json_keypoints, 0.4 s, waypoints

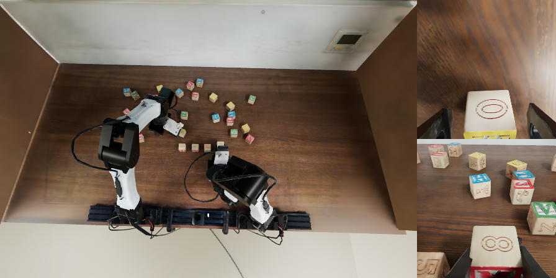R 290 -80 52, 97 3 -25, 4 -100 1, 30. L 386 209 22, 5 24 -97, -97 26 1, 56. Camera -9 -43 933, 36 2 -93, 4 -100 0
{"right": {"points": [174.0, -83.8, 82.8, 289.1, -54.9, 52.3, 291.0, -104.6, 52.7]}, "left": {"points": [379.7, 180.2, 138.7, 349.0, 218.5, 22.8, 422.1, 199.1, 21.8]}}

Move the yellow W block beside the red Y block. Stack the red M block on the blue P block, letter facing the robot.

{"right": {"points": [173.7, -84.4, 78.0, 289.0, -60.9, 47.4, 290.5, -100.2, 47.9]}, "left": {"points": [379.3, 180.6, 138.2, 348.4, 219.0, 22.5, 421.4, 199.6, 21.2]}}
